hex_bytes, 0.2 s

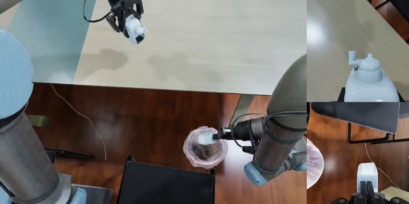R 190 912 230, -70 72 2, -72 -70 4, 4. L -126 615 563, 18 97 -18, -70 0 -71, 60. Camera 765, -8 91 40, 100 8 0

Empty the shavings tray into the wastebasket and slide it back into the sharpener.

81EA406167FE7FD80BFFF800800800800800800C2B
